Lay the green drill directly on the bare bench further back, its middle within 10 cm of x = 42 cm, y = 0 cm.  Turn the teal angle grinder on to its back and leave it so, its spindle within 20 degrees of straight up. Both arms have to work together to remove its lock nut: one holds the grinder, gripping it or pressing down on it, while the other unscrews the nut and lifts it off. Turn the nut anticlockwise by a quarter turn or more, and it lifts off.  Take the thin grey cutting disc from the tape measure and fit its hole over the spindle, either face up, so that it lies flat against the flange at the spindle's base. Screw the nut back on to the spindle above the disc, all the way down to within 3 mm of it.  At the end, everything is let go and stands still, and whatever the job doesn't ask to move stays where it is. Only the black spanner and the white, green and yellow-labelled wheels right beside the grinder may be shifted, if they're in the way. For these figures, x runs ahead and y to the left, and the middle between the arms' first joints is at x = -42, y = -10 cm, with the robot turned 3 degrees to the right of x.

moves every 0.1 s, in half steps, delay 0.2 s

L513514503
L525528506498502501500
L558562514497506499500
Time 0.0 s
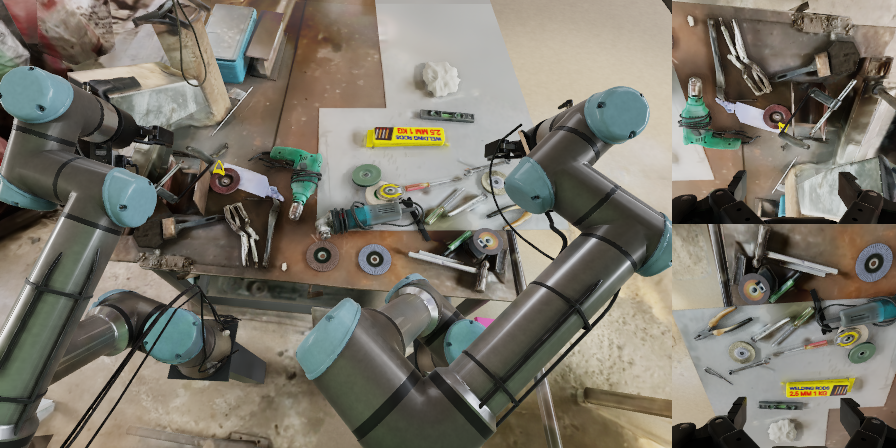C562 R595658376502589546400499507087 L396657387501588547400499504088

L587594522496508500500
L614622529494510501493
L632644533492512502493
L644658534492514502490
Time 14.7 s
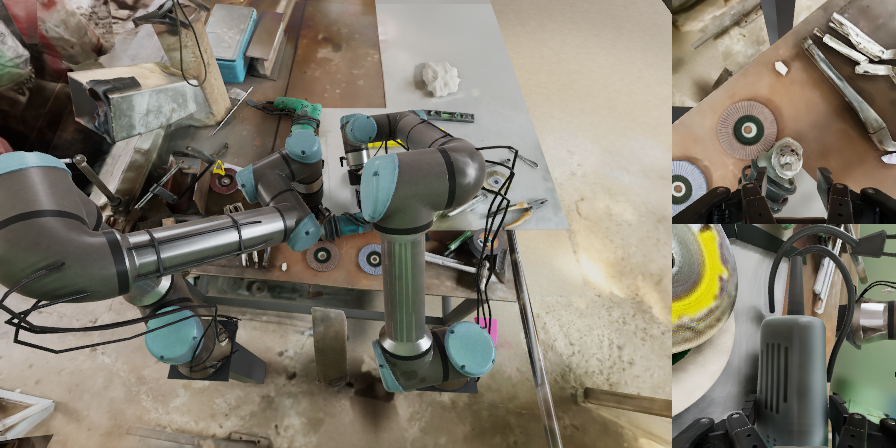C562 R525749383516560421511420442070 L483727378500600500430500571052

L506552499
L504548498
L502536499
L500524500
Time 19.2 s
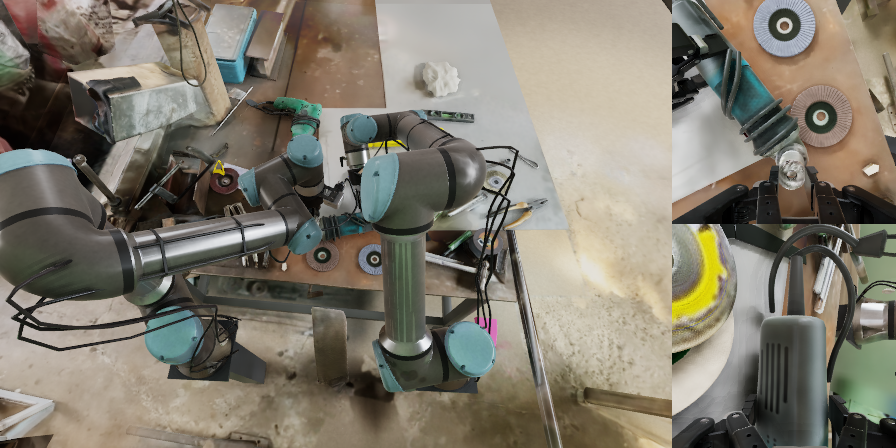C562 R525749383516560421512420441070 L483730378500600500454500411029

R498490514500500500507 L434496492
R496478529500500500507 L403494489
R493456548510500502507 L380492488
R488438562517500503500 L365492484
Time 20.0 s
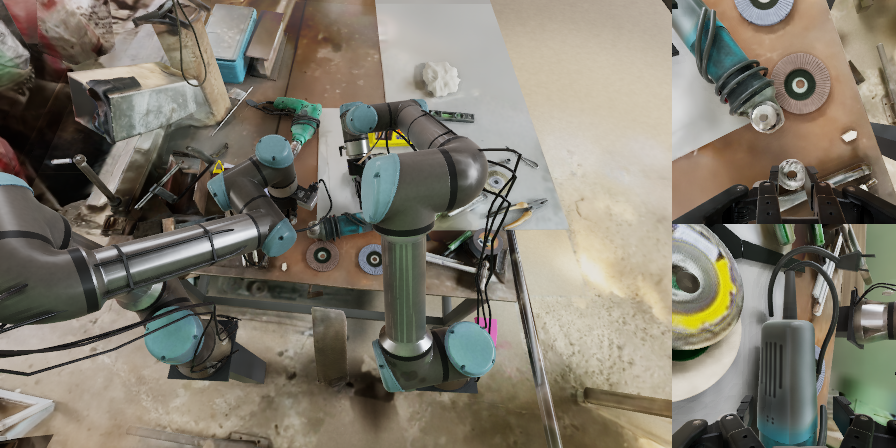C562 R524742390515566426512425435077 L465728376500600501454501411029

R632436496594568492500 L360492482
R671462481587588486500 L370492484
R697482470582602484511 L395494485
R711494463576610483511 L416496488
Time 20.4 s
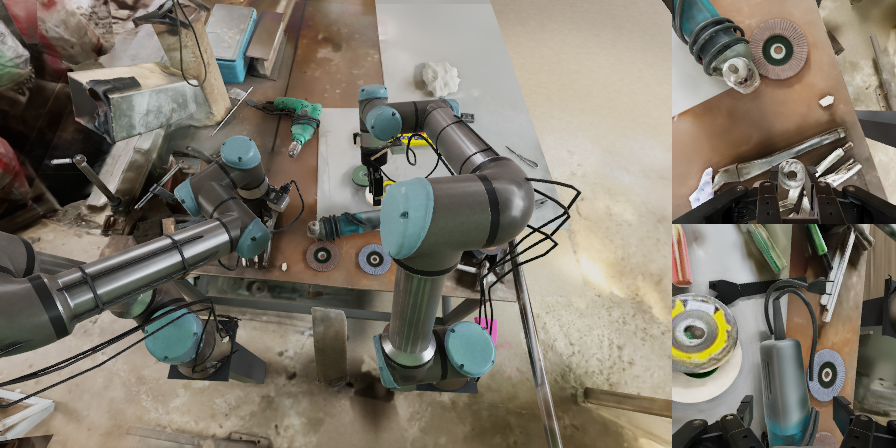C562 R532731393505589454501454411077 L448727374500600501454501411029

R719500459567618483511 L445498492
R722502458558624483511 L466500494
R723502455539634485500 L480502496
R725504454525642488500 L489502496
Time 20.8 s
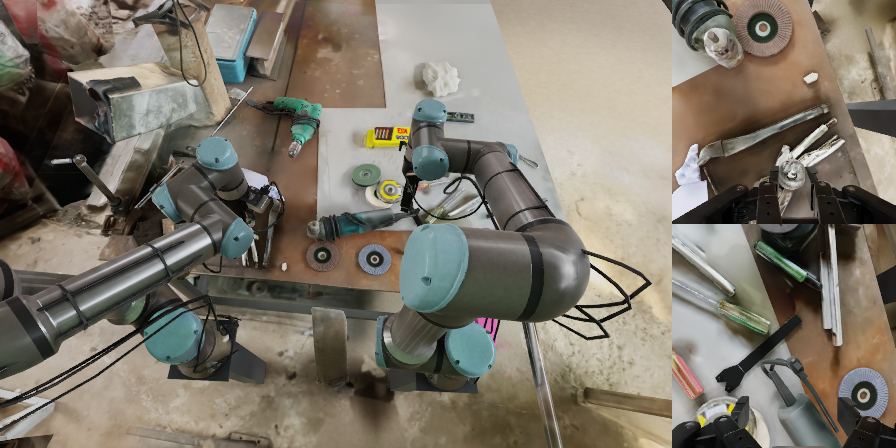C562 R557729389498599485458486411085 L437726373500600501454501411029

R725504454513650491500 L494502496
R726504451506654495500 L496502497
R720510454504652498500
R716516454502650499500
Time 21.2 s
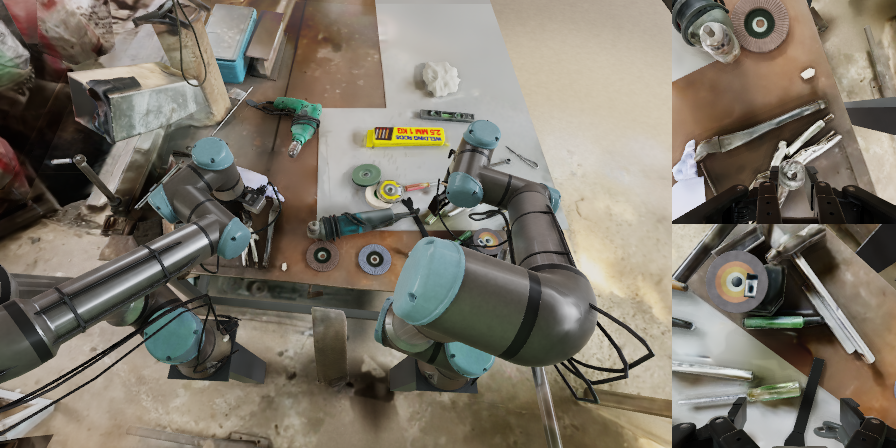C562 R584729385500600499415499448087 L435726373500600500454500411029

R686538462500630500500
R657560470500612500500
R615564479500582500500
R580562485500560500500
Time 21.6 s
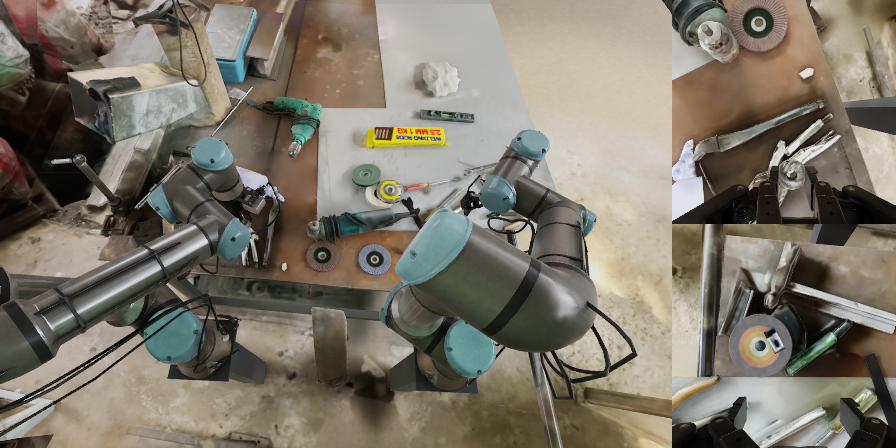C562 R609731380500600500400500507087 L435726372500600500454500411029

R548546490500536500500
R528530493500520500500
R513516496500510500500
R507508496
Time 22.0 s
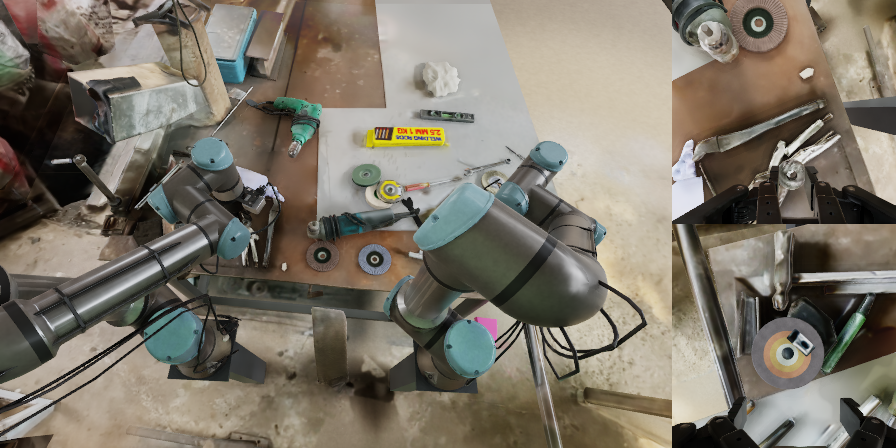C562 R621738378500600500406500535087 L435726372500600500454500411028

R504504498
R502504499
hold
hold
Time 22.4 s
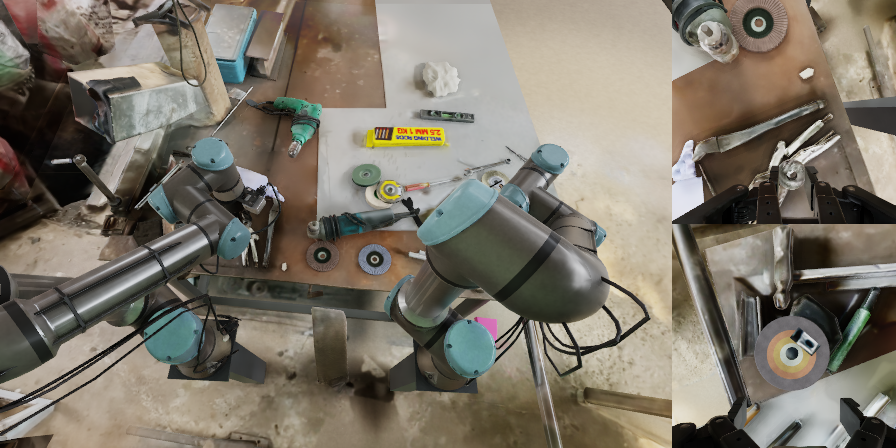C562 R622740378500600500407500538087 L435726372500600500454500411028

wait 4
R499514498
R499528498
R498550496
R498564496
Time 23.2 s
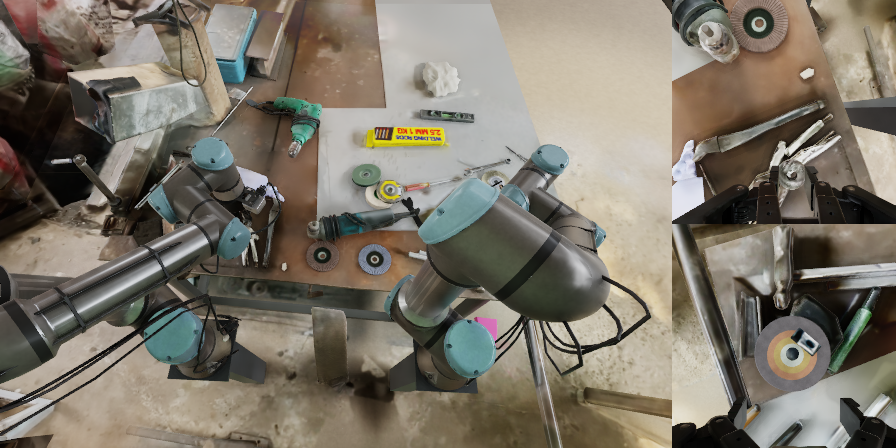C562 R622740377500600500407500538087 L435726373500600500454500411028

R497568495
R496566493
R494552487
R491538482
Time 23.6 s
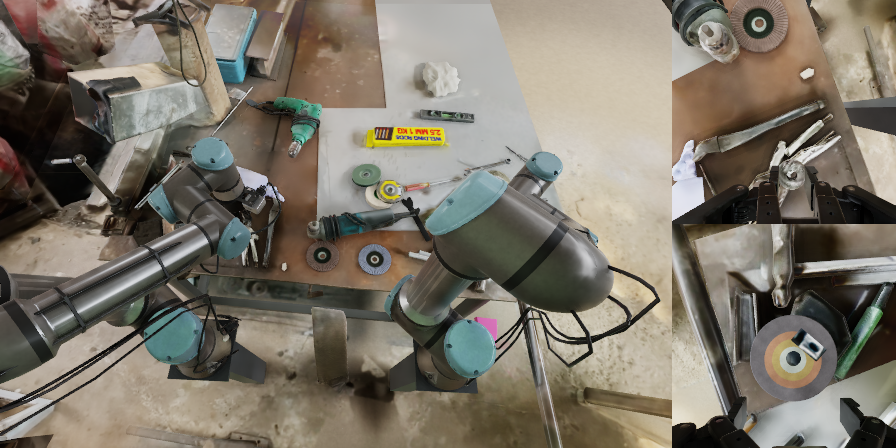C562 R622747377500600500407500538087 L435726373500600500454500411028

R491522478
R490512476
R493506481
R497502488
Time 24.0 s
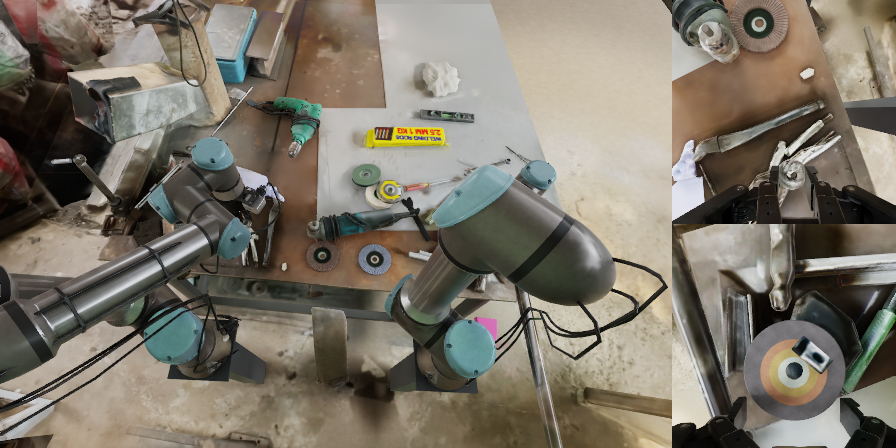C562 R621752375500600500407500538087 L435726373500600500454500411028

R497500495
hold
R500498500500500500460
R500498500500500500460
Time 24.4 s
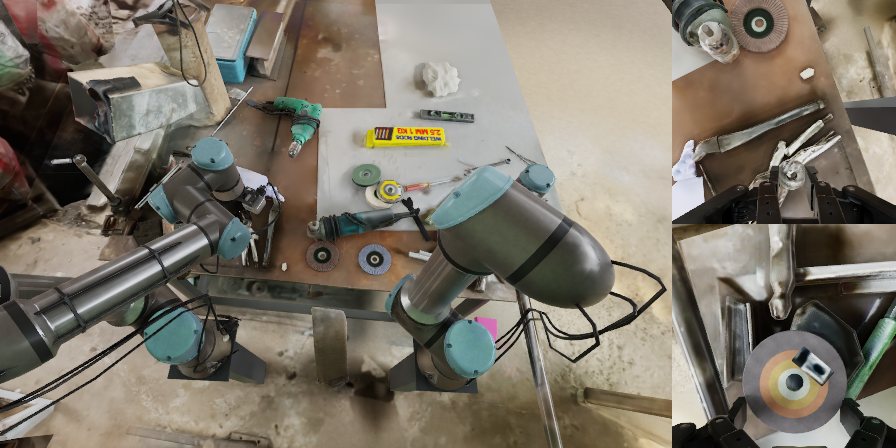C562 R620753373500600500407500538087 L435726373500600500454500411028

R500498500500500500460
hold
R500498500500500500460
R500498500500500500460
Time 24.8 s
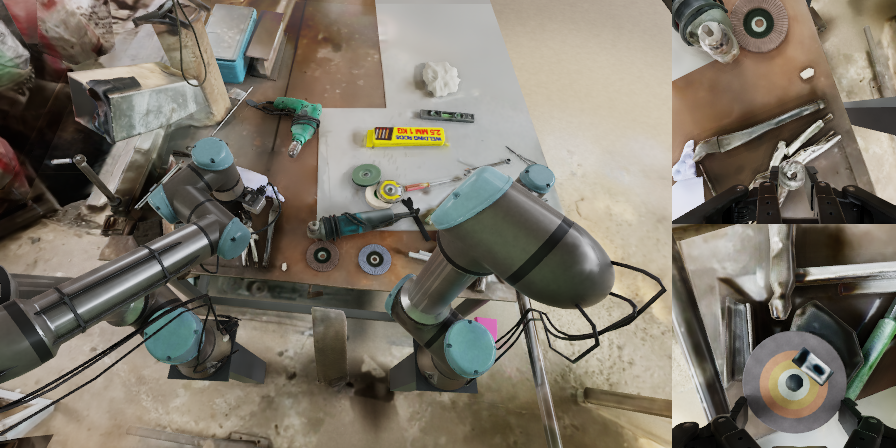C562 R620753373500600500407500538085 L435726373500600500454500411028

R500498500500500500460
hold
R501486502
R501474502
R492442502500492500490
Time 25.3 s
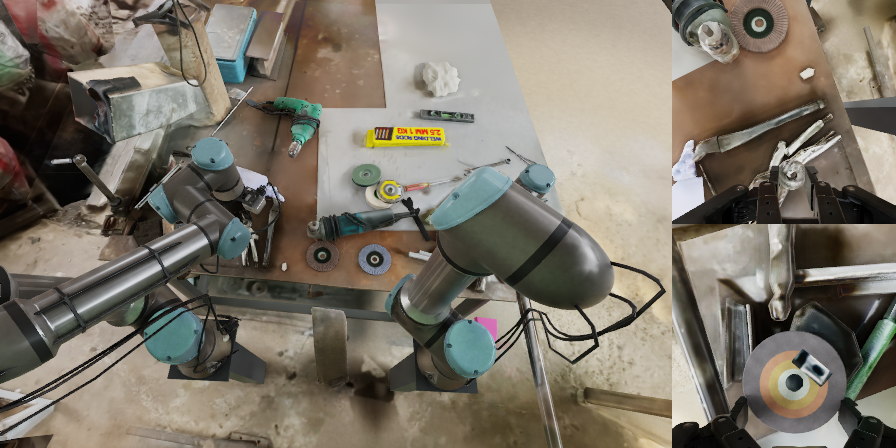C562 R620753373500600500407500538085 L435726373500600500454500411028

R482414500500486500490
R454388502500470500490
R428370504500458500490
R382388505500442500490
